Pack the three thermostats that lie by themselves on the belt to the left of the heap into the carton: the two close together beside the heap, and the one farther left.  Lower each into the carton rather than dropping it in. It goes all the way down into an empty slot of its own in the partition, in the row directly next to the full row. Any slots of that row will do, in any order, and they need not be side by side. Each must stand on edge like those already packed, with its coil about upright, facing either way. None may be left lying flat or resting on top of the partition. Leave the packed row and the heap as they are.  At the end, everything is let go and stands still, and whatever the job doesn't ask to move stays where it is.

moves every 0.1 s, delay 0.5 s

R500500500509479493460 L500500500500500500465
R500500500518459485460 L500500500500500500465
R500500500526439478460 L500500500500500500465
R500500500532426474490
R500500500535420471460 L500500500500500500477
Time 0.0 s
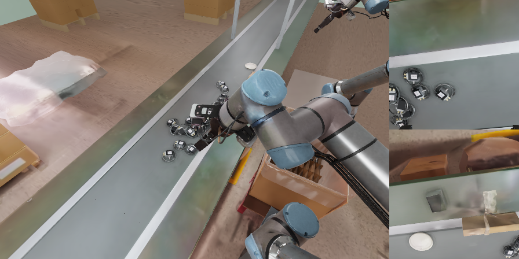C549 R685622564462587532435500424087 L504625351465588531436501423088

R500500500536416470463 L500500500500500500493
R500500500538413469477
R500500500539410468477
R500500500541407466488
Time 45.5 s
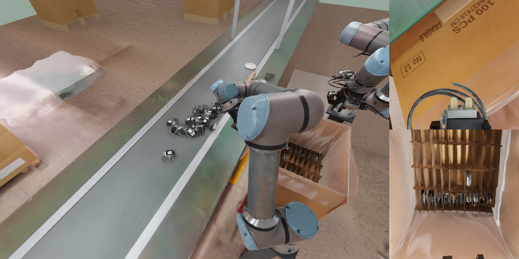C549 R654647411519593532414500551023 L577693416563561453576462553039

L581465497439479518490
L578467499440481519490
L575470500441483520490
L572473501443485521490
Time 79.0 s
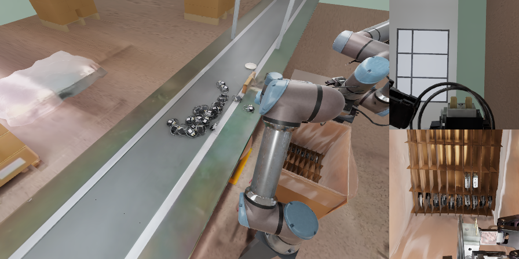C549 R652655412520593532414501552024 L652666415586500449500600500039

hold
R500500500500500500489
R500500501500500500492
R500500501500500500492
R500500501500500500492
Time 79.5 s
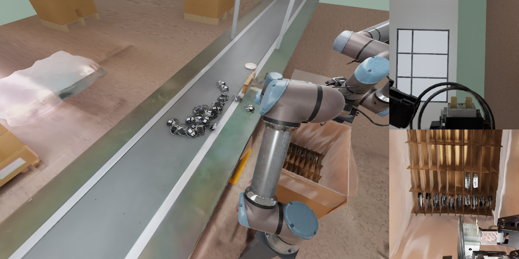C549 R652655412520593532414501552010 L652667415586500449499600500039

L501500500500500500514
L501500500500500500514
L501500500500500500514
L500500500500500500514
L500500500500500500513
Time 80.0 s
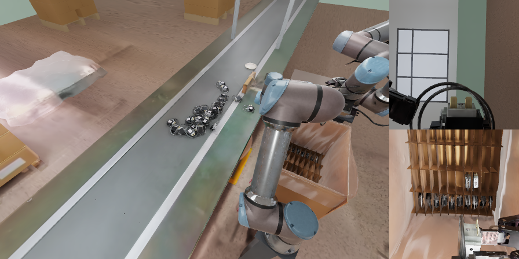C549 R652655412520593532414501552008 L652667415586500449499600500039

hold
hold
hold
L493498499502501500500
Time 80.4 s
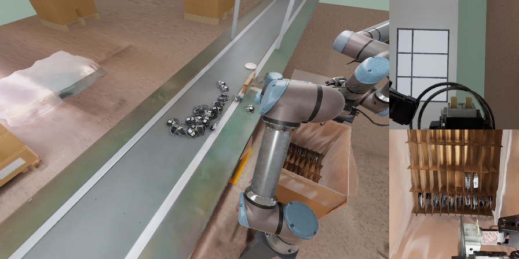C549 R652655412520593532414501552008 L652667415586500449499600500053

L473494497506503500500
L444491493513506500500
L412490489521508503500
L385493486528510507500
L367500485532511512500
L393503488526508511500
L393508490525506515500
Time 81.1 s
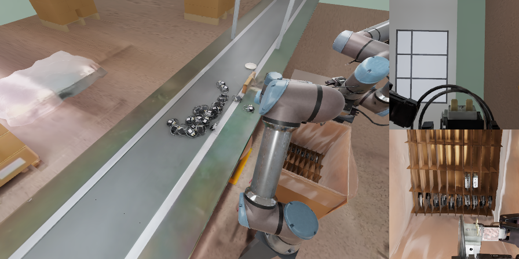C549 R652655412520593532414501552008 L648666415585502448500600503053

L403510492522504516500
L419510494519503515500
L441508496513502511500
L463505498508501507500
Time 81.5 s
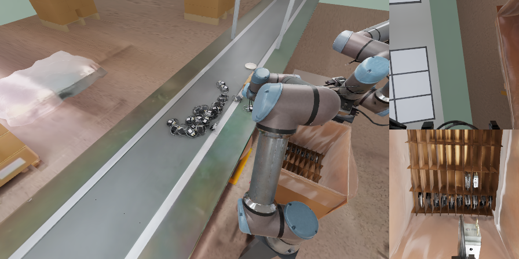C549 R652655412520593532414501552008 L622664411580518443496597525053

L480503499504500504500
L490501500502500502500
L495501500
L497500500
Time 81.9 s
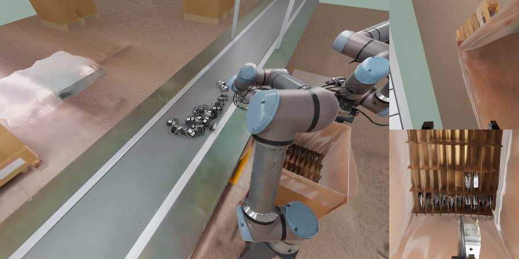C549 R652655412520593532414501552008 L600666409574538445486590542053

hold
hold
hold
hold
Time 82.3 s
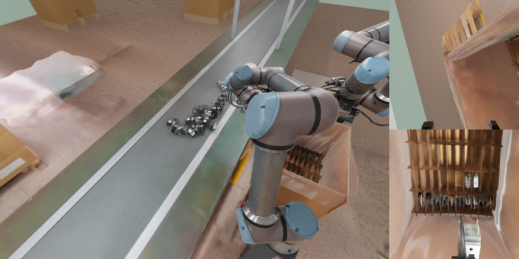C549 R652655412520593532414501552008 L596667409573542446483588545053

hold
R498505499
R495519497
R491540495500499500492
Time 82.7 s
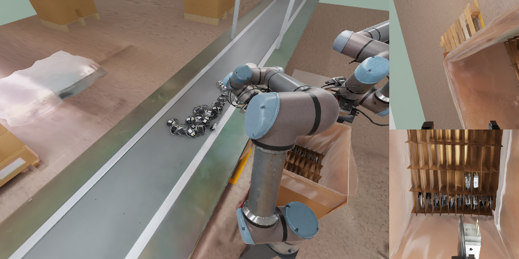C549 R652655412520593532414501552008 L595667409573542446483588545053

R488566493
R486591492501498500492
R488613493
R494631496501497500492
R498606499
R505613503
R514618508500497500492
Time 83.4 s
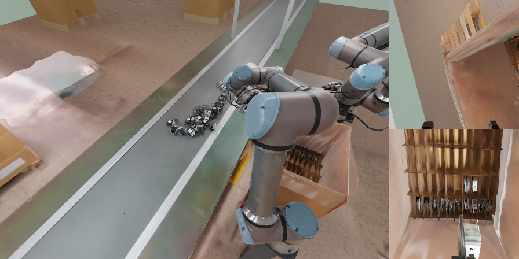C549 R649666410520593532414501551008 L595667409573542446483588545053

R523627513500497500492
R521601512
R528600516
R534594520500497500492
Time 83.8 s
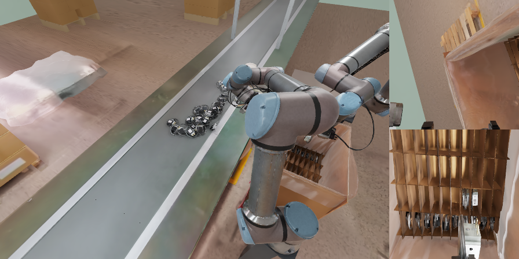C549 R647693409519593533413500549008 L595667409573542446483588545053

R539592523
R541585524
R539571522501498500492
R531552518
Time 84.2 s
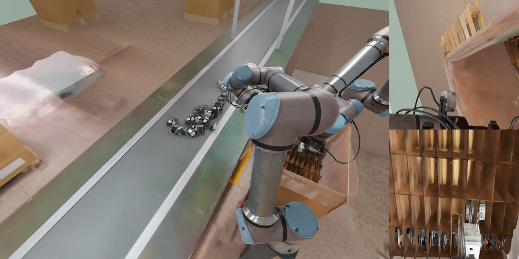C549 R651721411518593533412500548008 L595667409573542446483588545053

R522534513
R514520508
R508510505
R504505503
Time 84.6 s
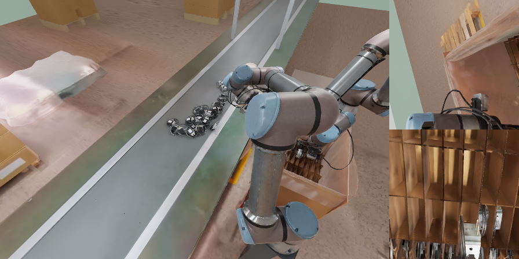C549 R660742417517593533411500546008 L595667409573542446483588545053

R503503502
R502502501
hold
hold
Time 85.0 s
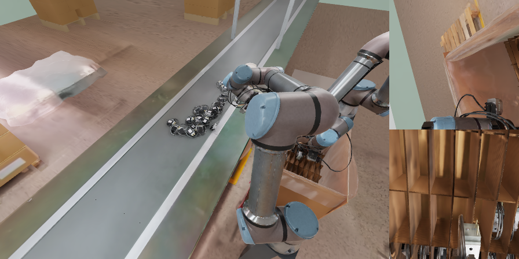C549 R665749419516593534411499545008 L595667409573542446483588545053

hold
hold
hold
R500503499
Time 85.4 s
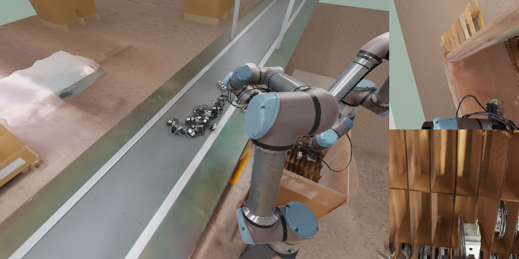C549 R665750420517592534411499545008 L595667409573542446483588545053

R500507499
R500509499
R500509499
R500509499
R500509499
R501509499
R501509499
R502509499
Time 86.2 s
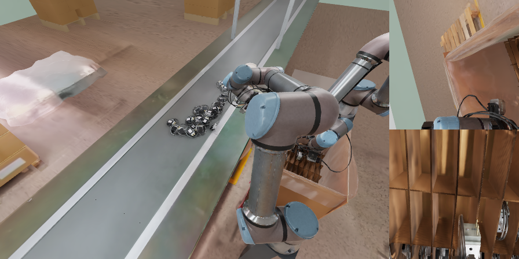C549 R666752420517592534411499545008 L595667409573542446483588545053

R502509499
R502508499
R501508499
R501508499
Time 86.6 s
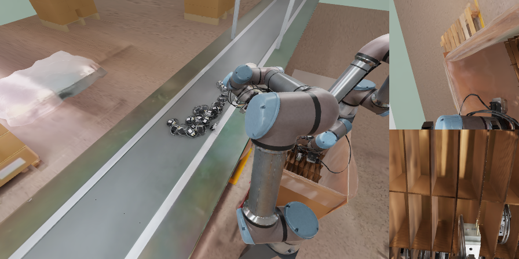C549 R666754419517592534411499545008 L595667409573542446483588545053

R500509500
R500511500
R500513500
R500514500
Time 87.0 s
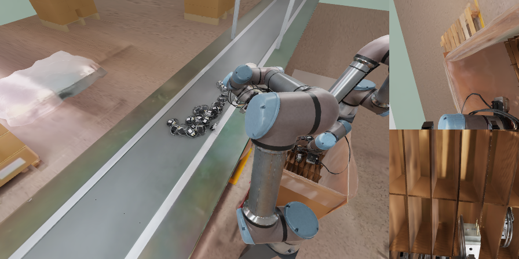C549 R666756419517592534411499545008 L595667409573542446483588545053

R500516500
R500516500
R500516499
R500513499
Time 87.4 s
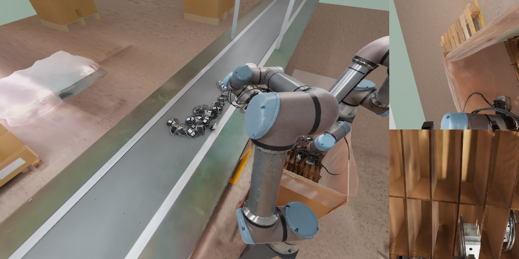C549 R666758419517592534411499545008 L595667409573542446483588545053

R499512499
R499511499
R499511499
R500500500
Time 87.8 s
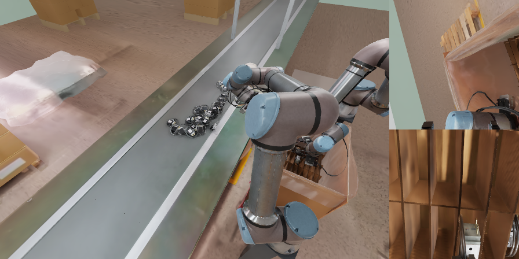C549 R666762419517592534411499545002 L595667409573542446483588545053

R500500500
hold
hold
hold
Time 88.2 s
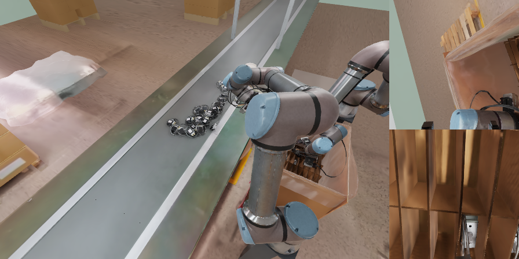C549 R666765419517592534411499545000 L595667409573542446483588545053

hold
R500485500
R500471500
R500458500
R500449500
R500459500
R500471500
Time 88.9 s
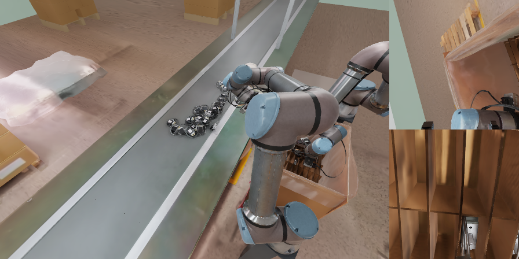C549 R666765419517592534411499545000 L595667409573542446483588545053

R500483500
R500492500
R499497500
hold
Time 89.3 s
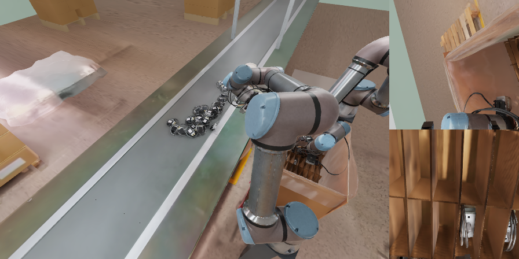C549 R666755419517592534411499545000 L595667409573542446483588545053

R499502500
R499503500
R499503500
R500503500
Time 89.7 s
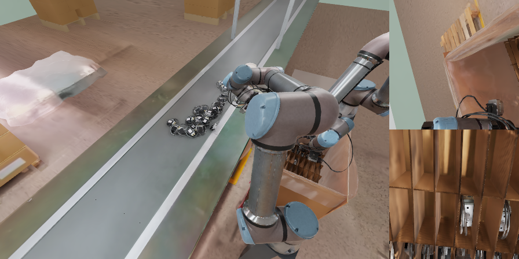C549 R667750419517592534411499545000 L595667409573542446483588545053

R500503500
hold
hold
hold
hold
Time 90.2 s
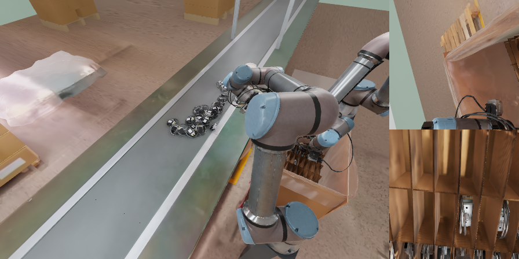C549 R666750419517593534411499545000 L595667409573542446483588545053

hold
R498476498500500500524
R495453497500500500524
R492431495500500500524
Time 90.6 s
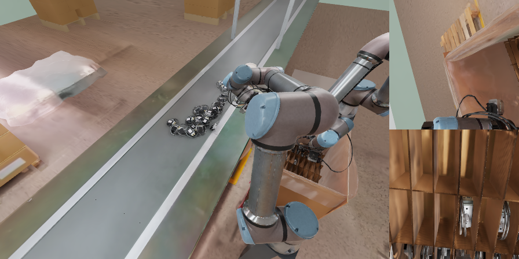C549 R666751419517592534411499545000 L595667409573542446483588545053

R491417494500500500524
R490410494500500500511
R492430495
R492428495
R492426495
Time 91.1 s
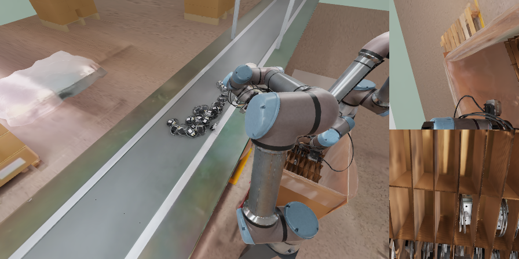C549 R666745419517592534411499545013 L595667409573542446483588545053

R491418494
R491411494
R493430495
R493428495
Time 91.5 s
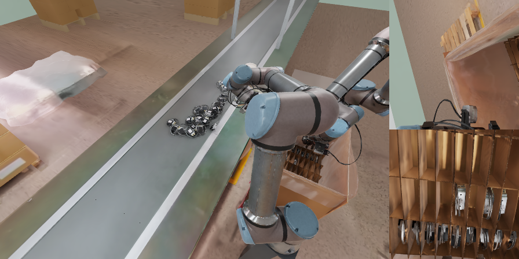C549 R663725417517592534411500545024 L595667409573542446483588545053

R495449497
R497464498
R498479499
R499489499
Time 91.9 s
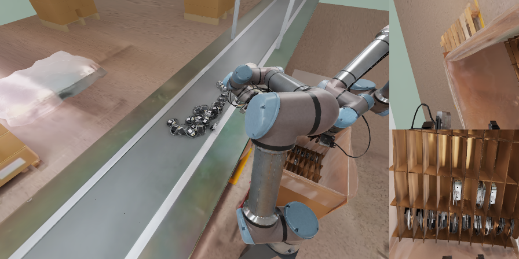C549 R661706416517592534411500545024 L595667409573542446483588545053

R500494500
R500497500
hold
hold
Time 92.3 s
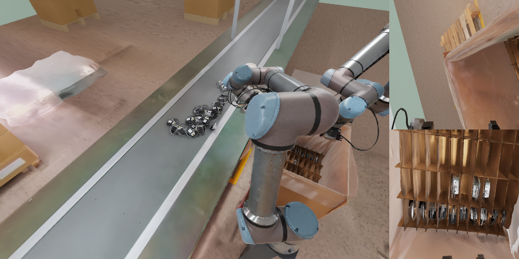C549 R660695415517592534411500545024 L595667409573542446483588545053

hold
R500502500
R500502500
R500502500
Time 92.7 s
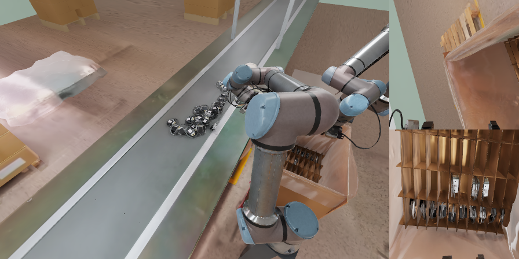C549 R660693415517592534411500545024 L595667409573542446483588545053

hold
hold
hold
hold
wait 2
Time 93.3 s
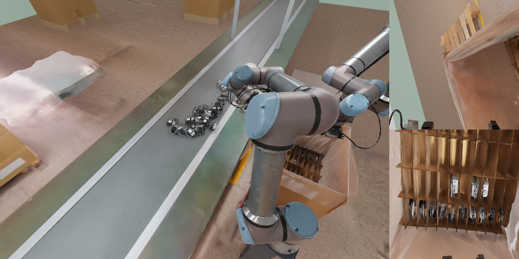C549 R660693415517592534411499545024 L595667409573542446483588545053

hold
hold
hold
hold
hold
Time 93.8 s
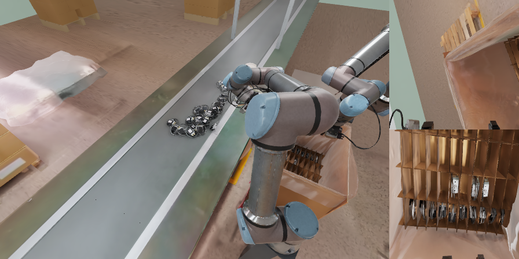C549 R660694415517592534411499545024 L595667409573542446483588545053

hold
hold
hold
hold
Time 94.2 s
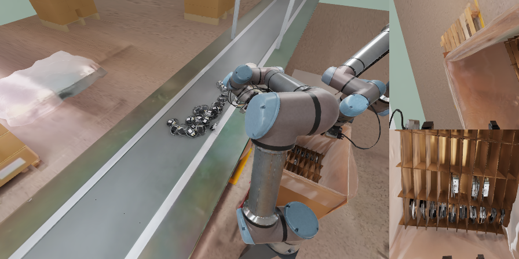C549 R660694415517592534411500545024 L595667409573542446483588545053

hold
hold
hold
hold
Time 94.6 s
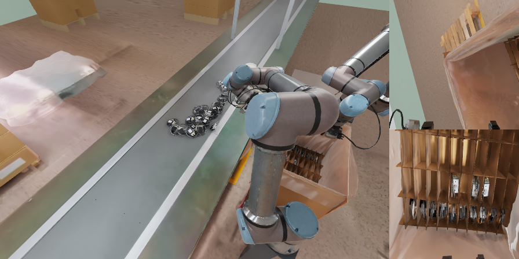C549 R660694415517592534411500545024 L595667409573542446483588545053

done
